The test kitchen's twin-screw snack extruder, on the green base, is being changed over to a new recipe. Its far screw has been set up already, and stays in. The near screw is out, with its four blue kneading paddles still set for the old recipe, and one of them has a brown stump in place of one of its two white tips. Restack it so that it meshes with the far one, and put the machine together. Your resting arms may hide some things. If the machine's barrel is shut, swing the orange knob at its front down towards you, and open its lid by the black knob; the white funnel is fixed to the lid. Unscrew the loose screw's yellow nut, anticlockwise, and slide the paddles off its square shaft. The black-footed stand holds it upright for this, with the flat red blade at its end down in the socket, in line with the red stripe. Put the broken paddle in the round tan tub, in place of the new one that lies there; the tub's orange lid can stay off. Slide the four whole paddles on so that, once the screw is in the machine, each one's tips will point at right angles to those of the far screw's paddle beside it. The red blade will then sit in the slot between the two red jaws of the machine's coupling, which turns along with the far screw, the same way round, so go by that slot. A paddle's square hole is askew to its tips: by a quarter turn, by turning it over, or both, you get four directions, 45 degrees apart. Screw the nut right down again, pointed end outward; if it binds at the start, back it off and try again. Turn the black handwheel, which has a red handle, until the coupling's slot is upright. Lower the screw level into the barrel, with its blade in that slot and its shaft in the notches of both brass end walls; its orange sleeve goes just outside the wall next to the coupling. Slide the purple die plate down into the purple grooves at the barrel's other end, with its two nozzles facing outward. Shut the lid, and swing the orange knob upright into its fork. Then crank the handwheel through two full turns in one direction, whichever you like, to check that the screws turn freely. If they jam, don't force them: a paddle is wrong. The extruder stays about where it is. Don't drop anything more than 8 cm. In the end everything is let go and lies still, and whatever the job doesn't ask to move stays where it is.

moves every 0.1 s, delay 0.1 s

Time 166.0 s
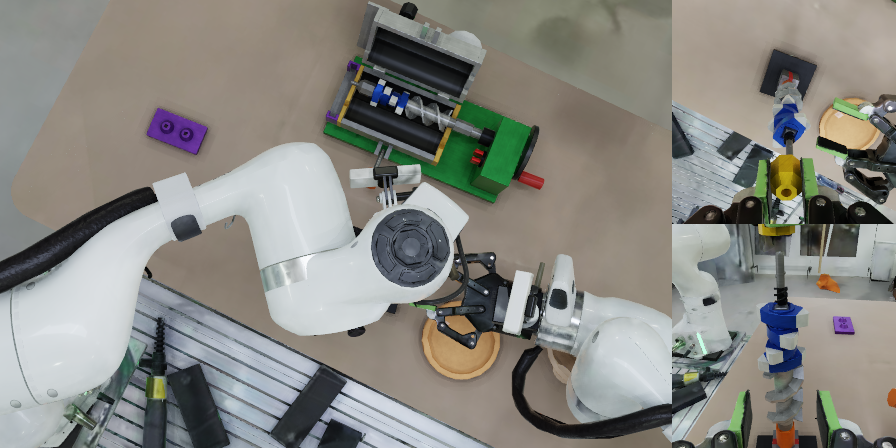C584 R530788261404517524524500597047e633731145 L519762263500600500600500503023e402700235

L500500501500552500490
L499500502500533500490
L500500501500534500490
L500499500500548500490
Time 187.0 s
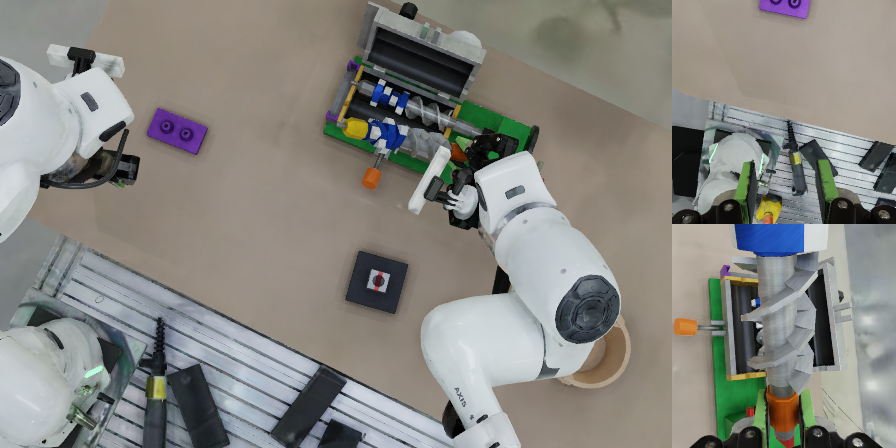C584 R542762305476575562540450576021e574699152 L429749292500600500599499484044e362707199

R512520514501505490490 L502501500
R512529519501507487490 L502501501
R506532518502507488490
R507530514502507488490
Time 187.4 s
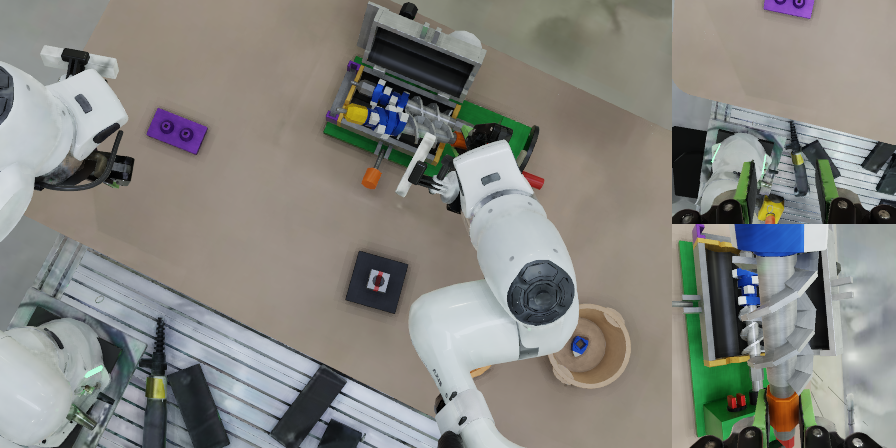C584 R546772311492577564538443573021e568700158 L429750292500600500599500484044e361708198

R509528511502507488490
R507531510501507488490
R505531510501506488490
R505529508501506489490
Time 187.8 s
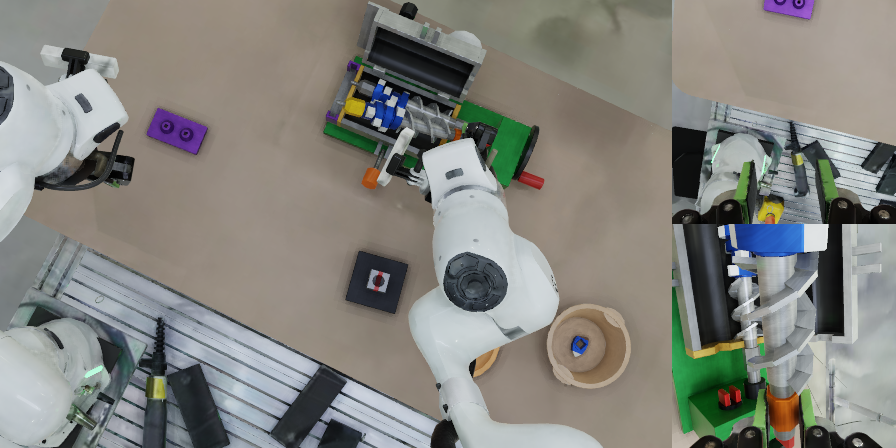C584 R548785314511576564534436569021e563702166 L429750292500600500599500484044e361708198

R503517506501504493490
R502512504501503494490
R502511503500503494490
R502517502500503494490
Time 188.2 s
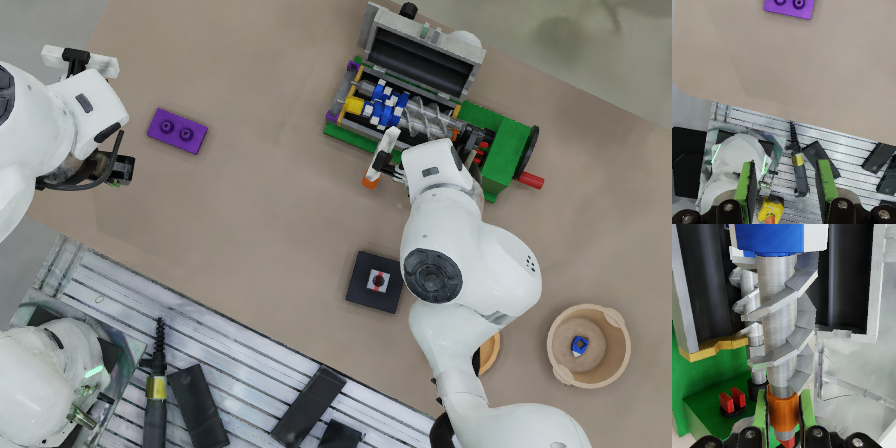C584 R549793315523574564531433567021e558704171 L429750292500600500599500484044e362707198

R500514504500502495490
R502508503501502496490
R502506502501502497490
R501507502500501497490
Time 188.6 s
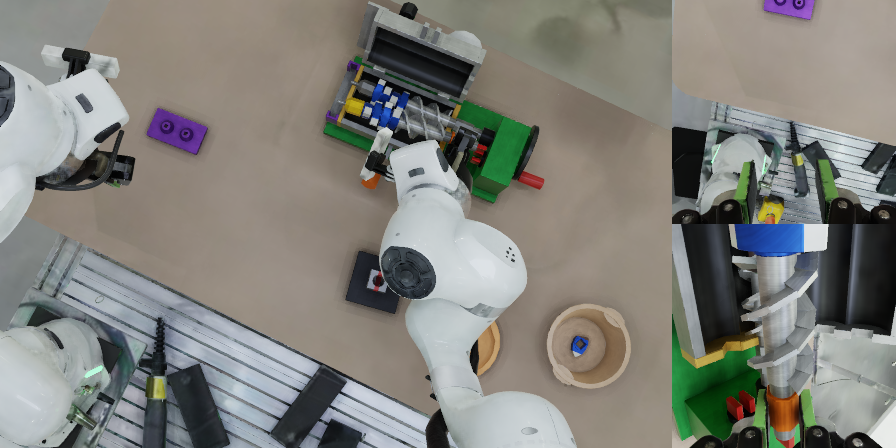C584 R550799316529572563529431566021e555706174 L429750292500600500599500484044e362707198

R501507503500501497490
R501506503500501497490
R501505502501501497490
R501503501
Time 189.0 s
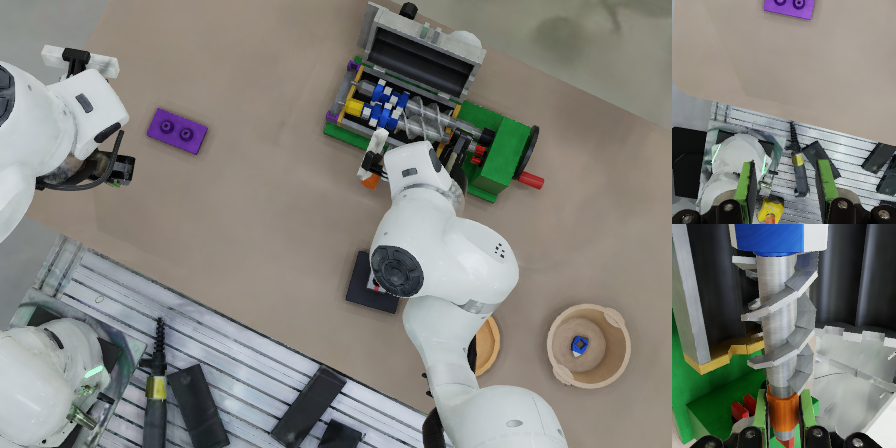C584 R550801316533571562528430566021e553707175 L429750292500600500599500484044e362707198

R501500502
R501499502
R501499502
hold
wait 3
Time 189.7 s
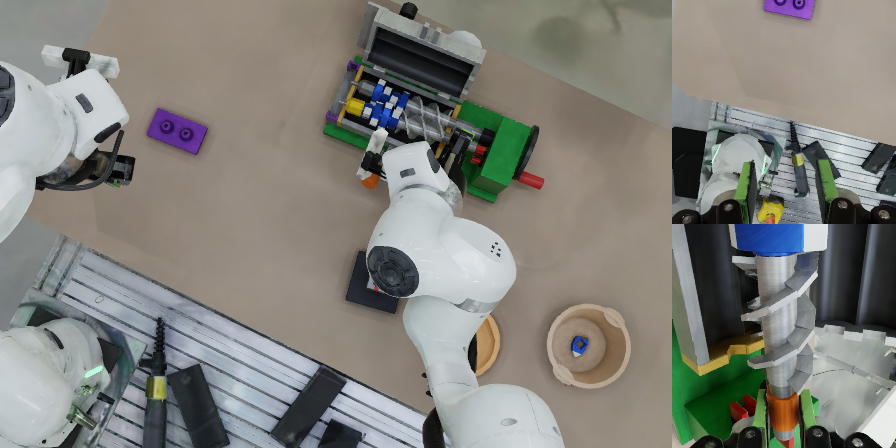C584 R550802316534570562527429565021e552708176 L429750292500600500599500484044e362707198

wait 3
R500503500499502499490
R501506500498504498490
R500508501498505497490
R499507501499504497490
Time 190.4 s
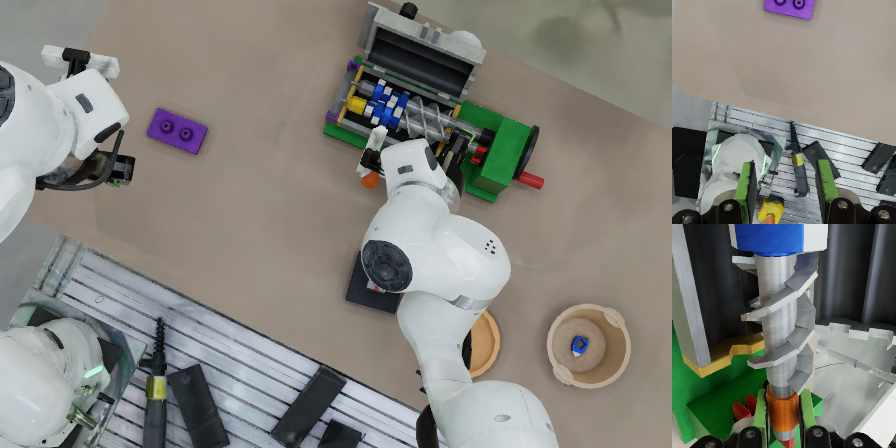C584 R550803316537571560528430565021e551708177 L429750292500600500599500484044e362707198

R501507500499503497490
R502508500499502498490
R501509500
R500510500
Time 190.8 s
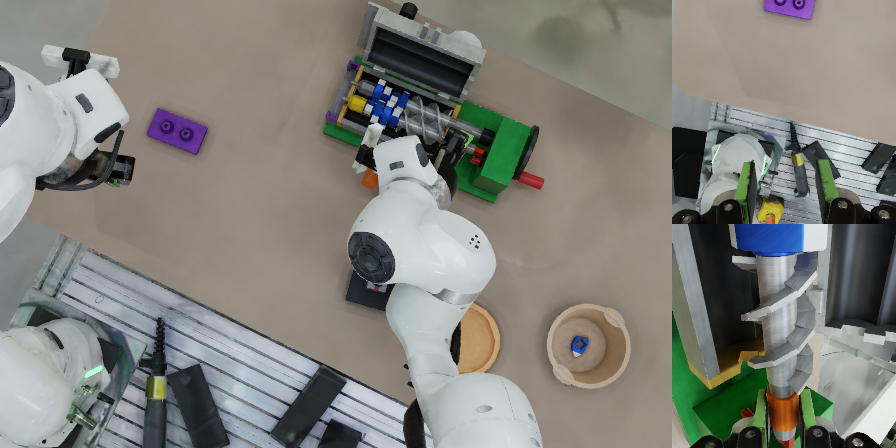C584 R550807317542570558528430566021e548710179 L429750292500600500599500484044e362707198

R500509500
R501509500
R501508500
R501508500
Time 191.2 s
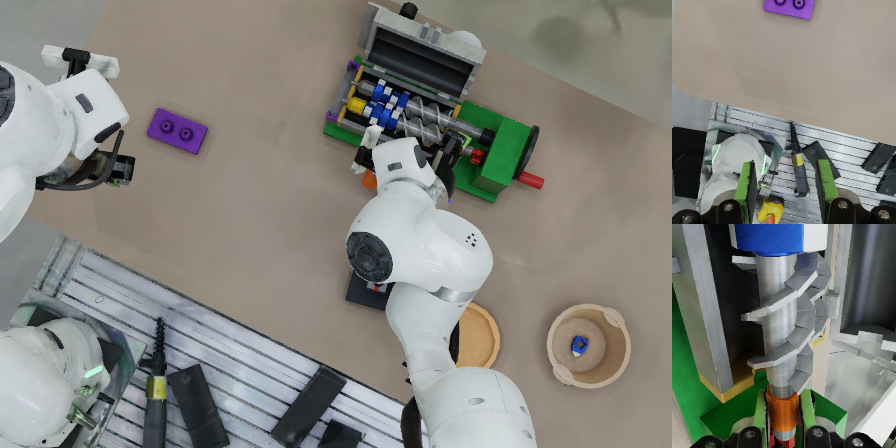C584 R550810317542570557528430566021e547711180 L429750292500600500599500484044e362707198

R501506500
R501504500
R501504500
R501507500
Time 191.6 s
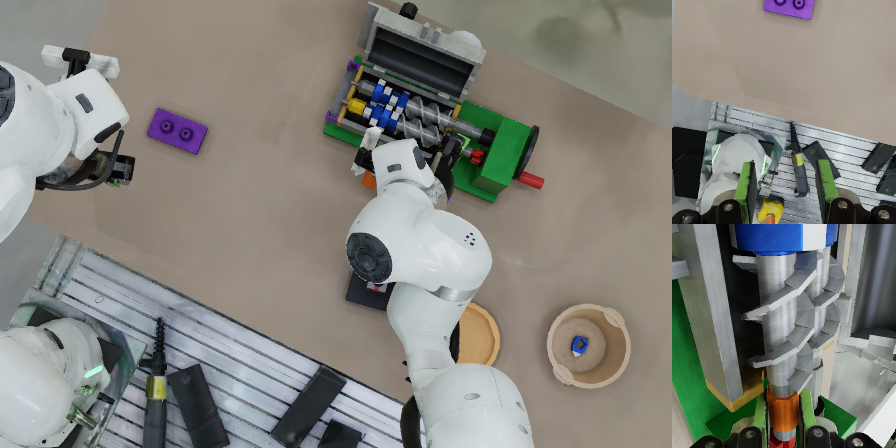C584 R550813317542571557528430566021e546712181 L429750292500600500599500484044e362707198

R501508500
R501506500
R501506500
R501506500
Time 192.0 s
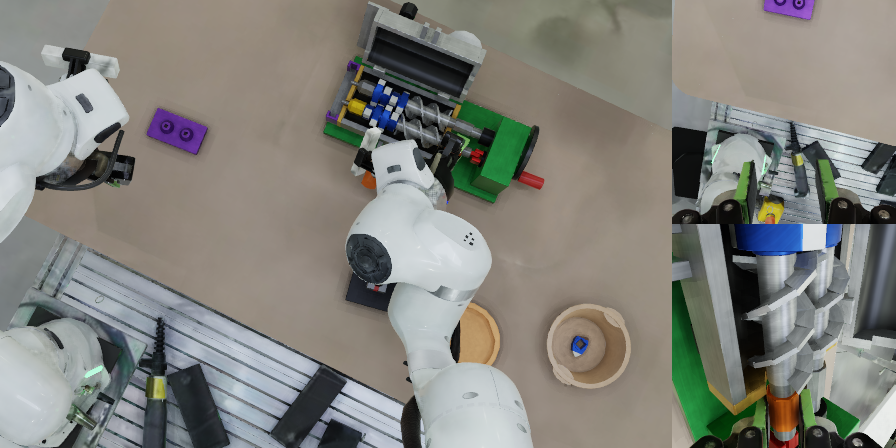C584 R550813317542570558528430565021e546712181 L429750292500600500599500484044e362707198

R501506500
R501506500
R501506500
R501506500
R501506500
R501506500
R501506500
R501506500
R501506500
R501506500
R501506500
R501506500
R501506500
R501506500
R501506500
R501506500
R501506500
R501506500
R501506500
R501506500
R501506500
R501506500
R501506500
R501506500
R501506500
R502505499
R503505499
R503504499
R504504498
R504504498
R504505498
R504505498
R504505498
R504505498
R504505498
R504505498
R504505498
R504505498
R504505498
R504505498
R504505498
R504505498
R504505498
R504505498
R504503498
R504501498
R504499498
R504498498
R504497498
R502497499
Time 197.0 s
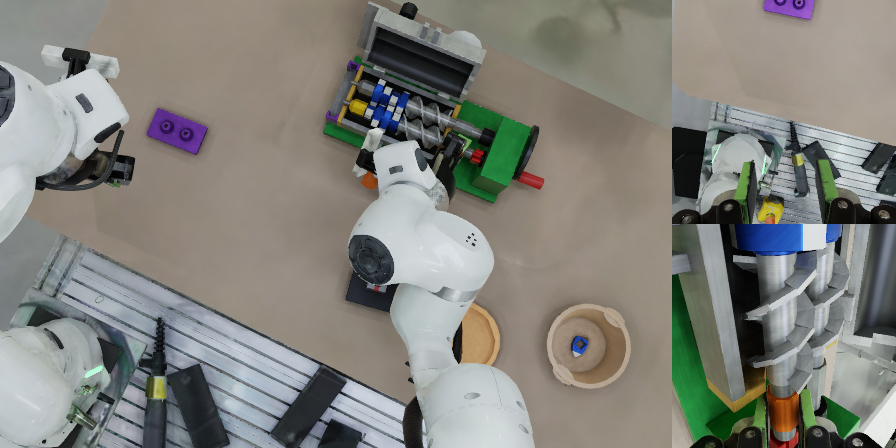C584 R551813316542570558528430565021e546712181 L429750292500600500599500484044e362707198

R502499499
R501501499
R501503499
R501505500
R500506500
R500505500
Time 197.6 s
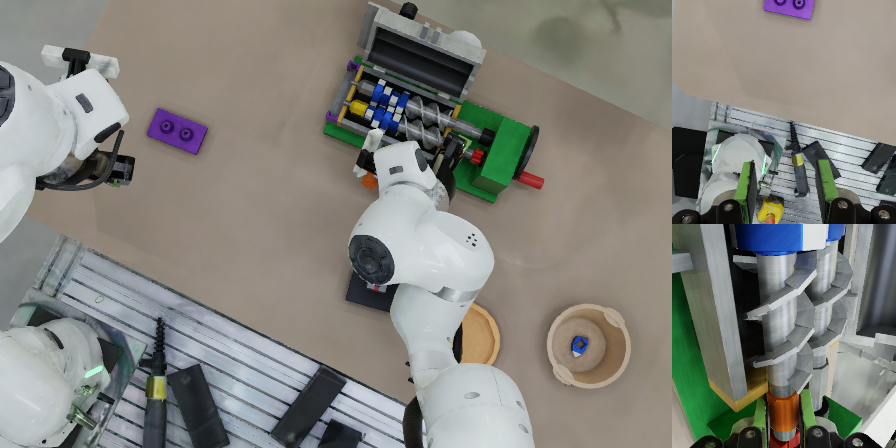C584 R551814316542570558528430566021e546712181 L429750292500600500599500484044e362707198

R500504500
R500504500
R500504500
R500504500
R501503500
R500503500
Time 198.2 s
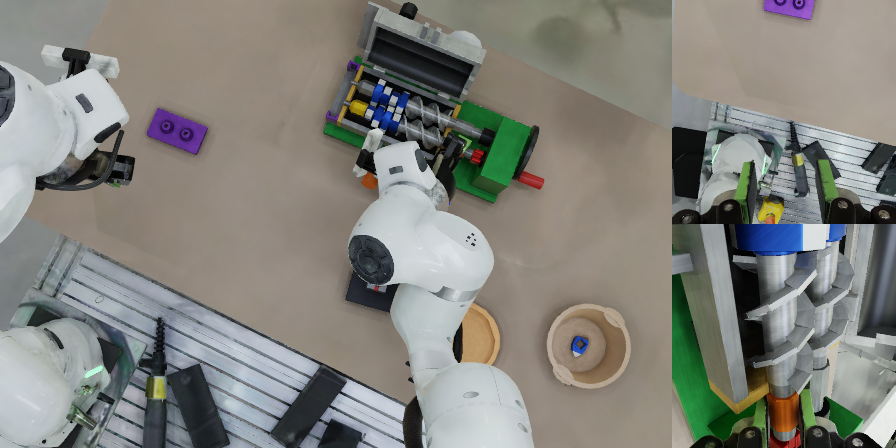C584 R551814316542570558528430565021e546712182 L429750292500600500599500484044e362707199

R500504500
R500504500
R500503500
R500503500
R500503500
R500503500
R500504500
R500503500 L501513507497501501532
R499502500 L503526514495503502532
R498501501 L505535520494503502529
R498501501 L504520514498502500519
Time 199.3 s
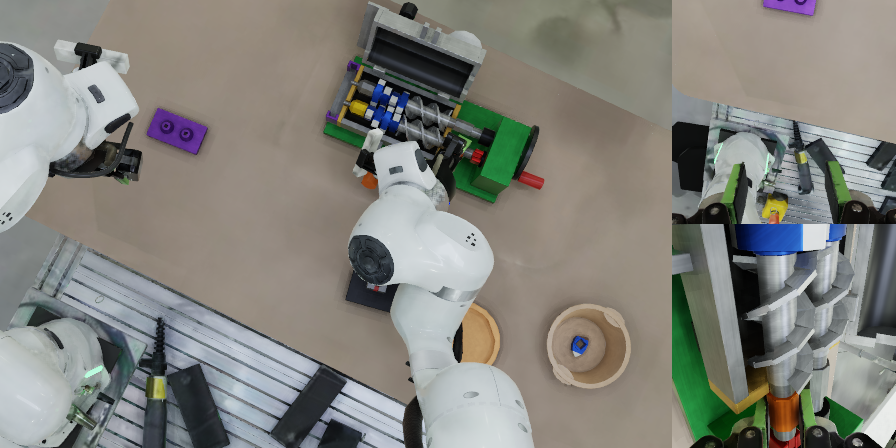C584 R551814316542570558528430565021e546712182 L430756296498600495598501482061e364705202

R499501500500501500514 L502517510498502500510
R500500500500500500506 L501522511497503501500
R500500500500500500506 L504535518494503502500
L505522514497502501500
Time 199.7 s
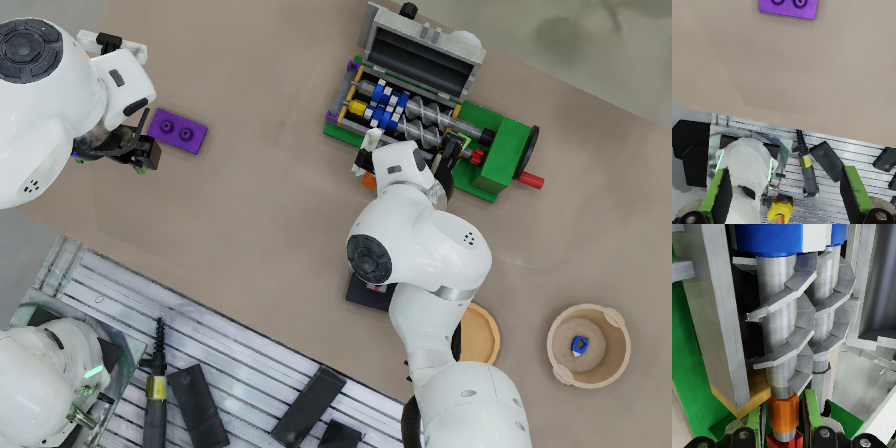C584 R550814317542570558528430565027e545713182 L431766301496599490598502478076e367703208

L503517512497502501500
L501520511497503501500
L503534517494503502500
L504523514497502501500
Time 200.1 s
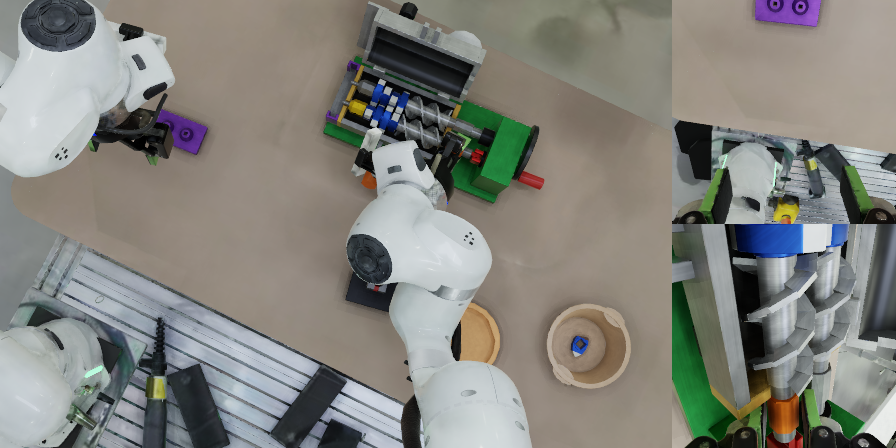C584 R550814317542570558528430565026e545713182 L432776306493598484597503475076e371700216

R498494494 L504517512497502500500
R496489490 L502519512497502500500
R495486486 L502533517494502501500
R498492491 L505523514497502501500
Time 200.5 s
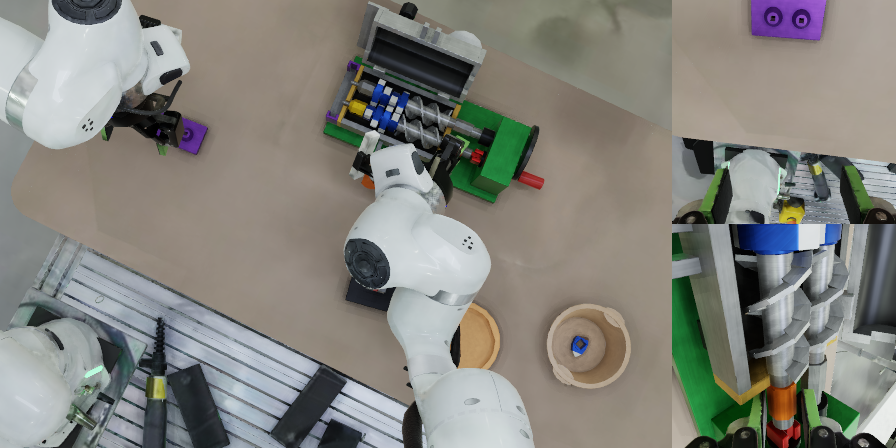C584 R549811314542570558528430565026e547711180 L433786311491597479596503472076e377698225

R498494492 L504517512497502500500
R497491491 L503519512496503500500
R495486487 L502533517494503501500
R498491490 L505523514497501501500
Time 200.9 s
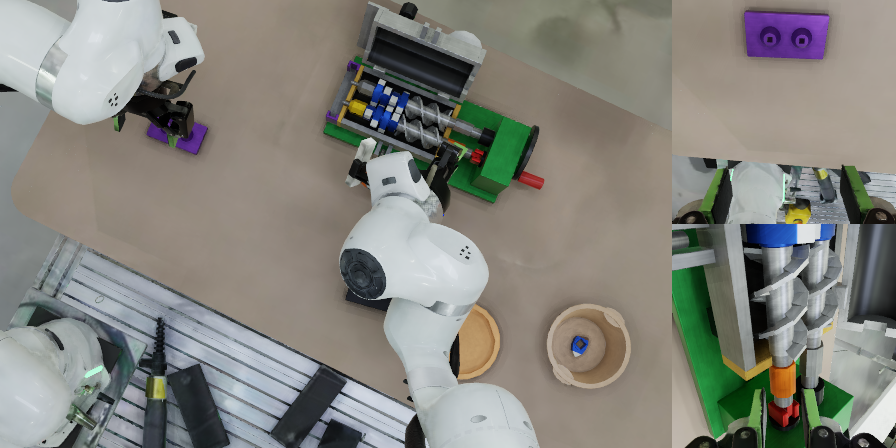C584 R548807311542570558528430565026e549709176 L434796316489596473595503469076e383698235

R500499496 L504517511497501500500
R501503501 L502518511496502500500
R500501502 L503530516494503500500
L505523514496502500500
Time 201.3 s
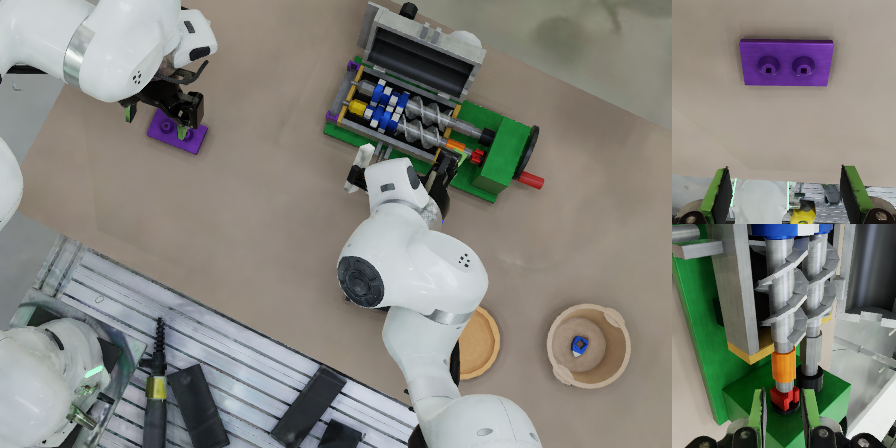C584 R548806309542570557528430566026e550707174 L435805321486594468594502466076e390699244

L503513510498501500500
L500508507498501500500
L500514508497501500500
L502514508
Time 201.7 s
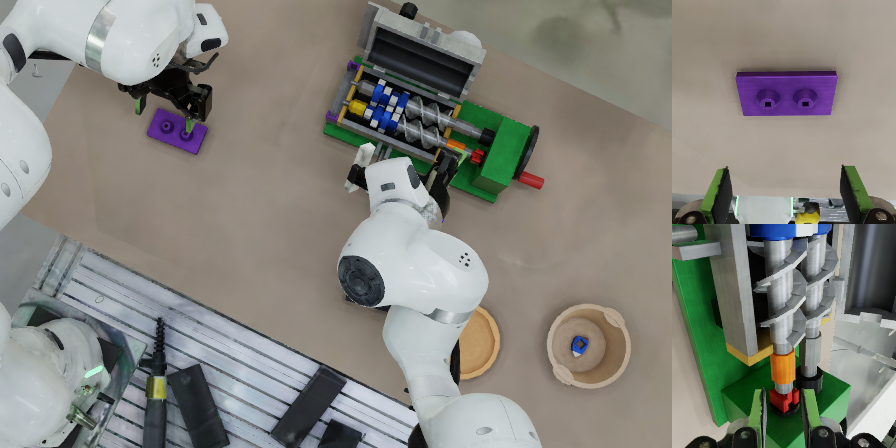C584 R548806309542570558528430565026e550707174 L437812325485592464593501464076e395701252

L502509507499501500500
L501505504
L500506504498501500500
L500507504
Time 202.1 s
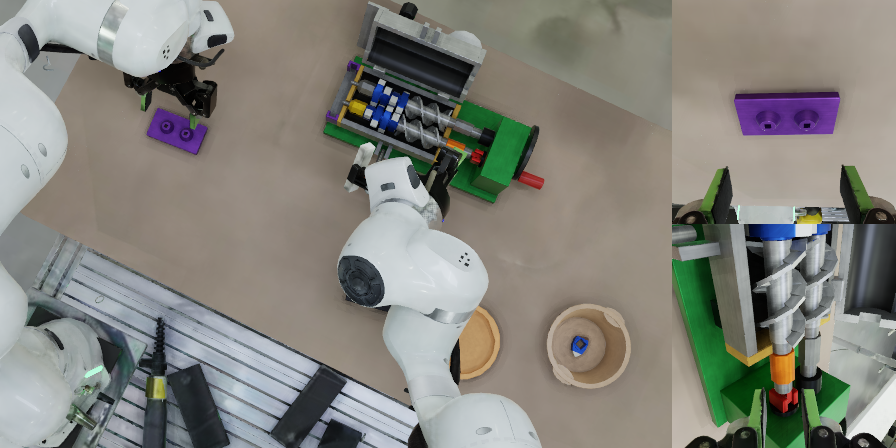C584 R548806309542570558528430565026e550707174 L437816327484591462593501463076e398703257

L500506505
L501506504499500499500
L501503503
L500501502
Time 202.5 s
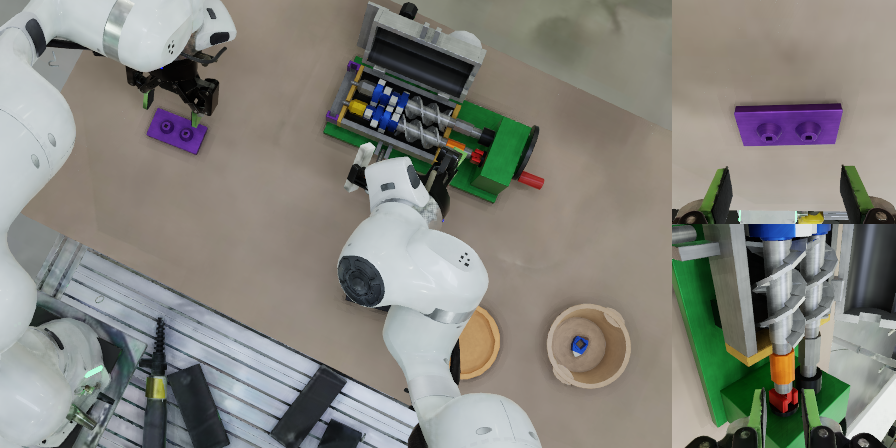C584 R548806309542570558528430565026e550707174 L438819329484591461593501463076e400704259

hold
hold
hold
hold
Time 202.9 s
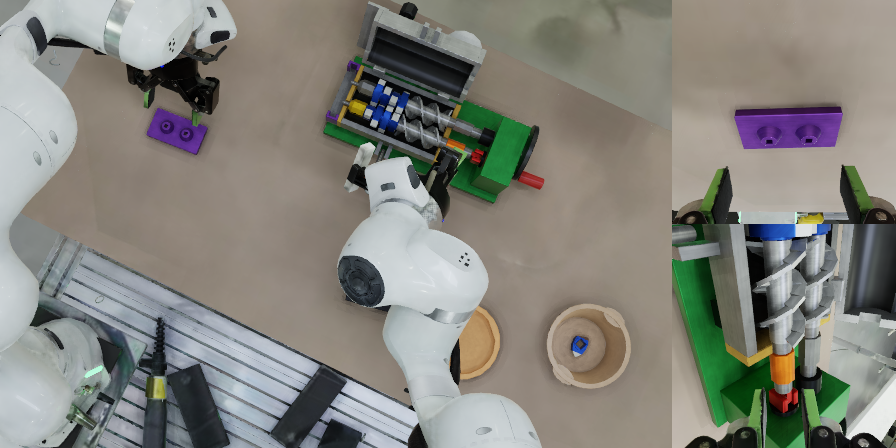C584 R548806309542570558528430565026e550707174 L438819329484591461593500463076e400705260

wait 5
L499510494
L498517489
L498517490500499500500
L499512493
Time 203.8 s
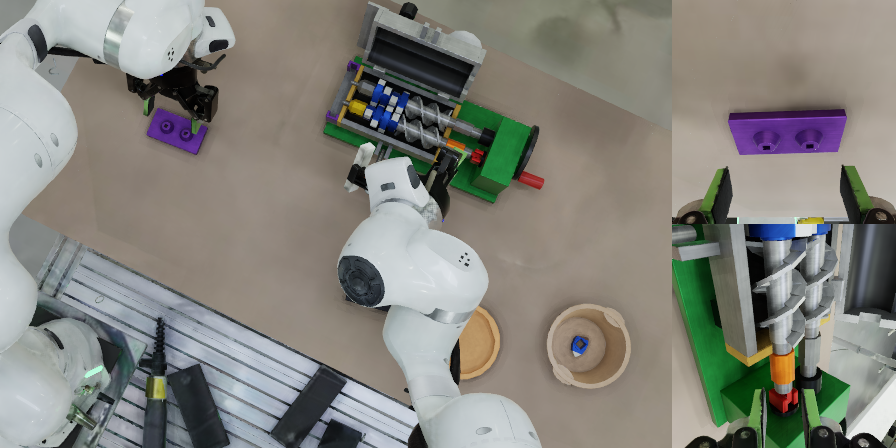C584 R548806309542570558528430565026e550707174 L437823326484590460593500463076e400704260

L499509495
L499511494
L500508496
L500506498
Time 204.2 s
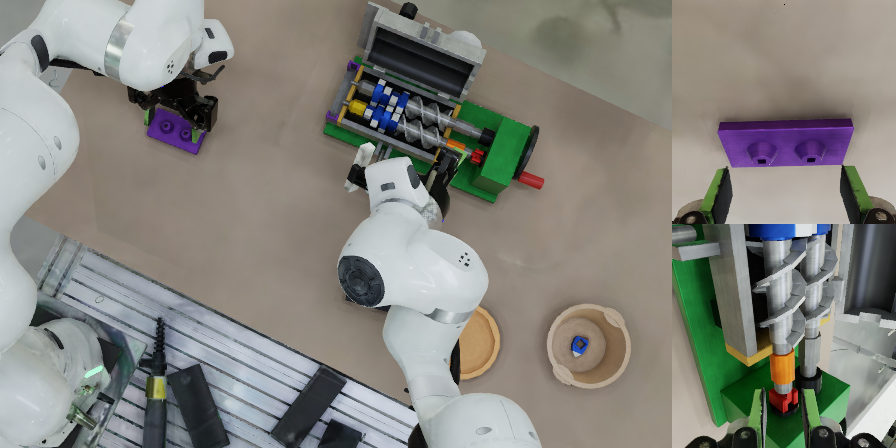C584 R548806309542570558528430565026e550707174 L436827324485590460593500463076e400704259

L500506498
L500508497
L500508497
L500507498
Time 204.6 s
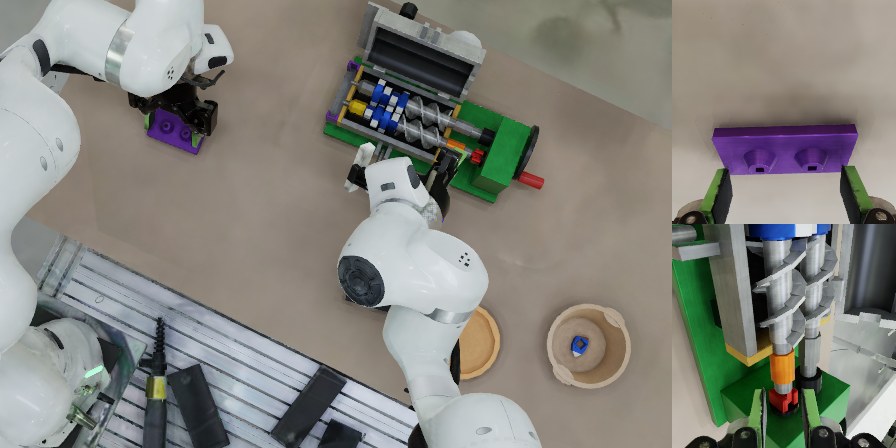C584 R548806309542570558528430565026e550707174 L436829323485590460593500463076e400704259

L500504500500499500460
L501502501500499500460
L501501501500499500460
L501502500500500500460
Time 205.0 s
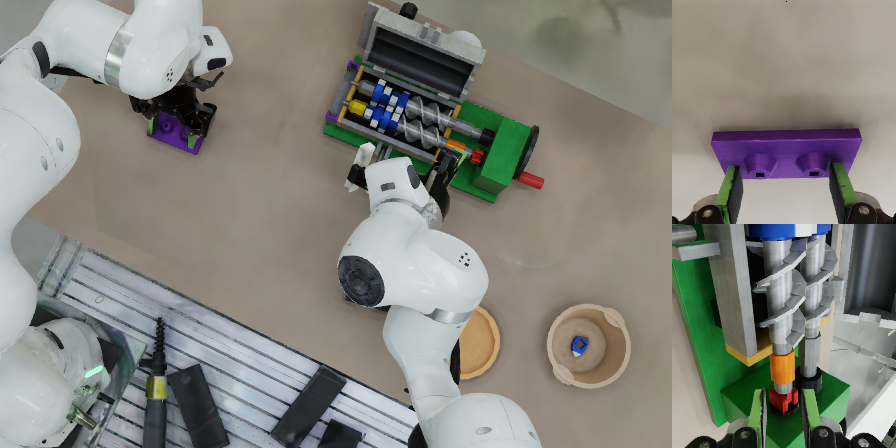C584 R548806309542570558528430565026e550707174 L436830322485591460593499464060e400704259

L500503499500500501460
L500503499500500501460
L500503499500500501460
L500503499
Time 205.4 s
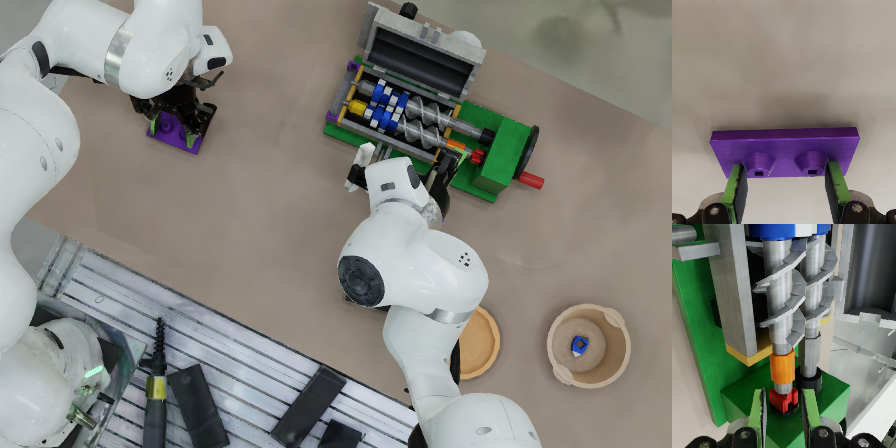C584 R548806309542570558528430565026e550707174 L436830322485591460593499464057e400704259

L500503499
L500503499
L500503499
L500503499
L500503499
L500503499
L500503499
R505489508499498504522 L500497499
R511478516498496508522 L500491499
R517470521497495510520 L500485500
R521468520497494512510 L500471501
